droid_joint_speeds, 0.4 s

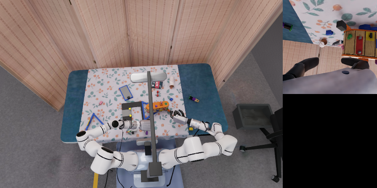R joints 5 -88 47 -57 -3 -71 136, 360 -254 123, 87 2 -50, -9 99 -12, 44, tips -9 93 126, -21 128 150, -26 82 95, -39 82 75, -56 86 66. L joints -35 -100 -46 -96 65 -26 112, 262 -16 80, 1 0 -100, -20 -98 0, 33, tips 16 93 117, 38 127 140, 39 81 90, 54 82 79, 65 87 60. Camera -110 31 1359, 46 -1 -89, -7 -100 -2

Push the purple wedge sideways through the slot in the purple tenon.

[0.00, 0.00, 0.00, 0.00, 0.00, 0.00, 0.00, 0.51, 0.000, 0.000, 0.000, 0.000, 0.000, 0.000, 0.000, 0.000, 0.000, 0.000, 0.000, 0.000, 0.000, 0.000, 0.000, 0.20, -0.10, 0.11, 0.00, 0.06, 0.02, 0.18, 0.61, 0.000, 0.000, 0.000, 0.000, 0.000, 0.000, 0.000, 0.000, 0.000, 0.000, 0.000, 0.000, 0.000, 0.000, 0.000]
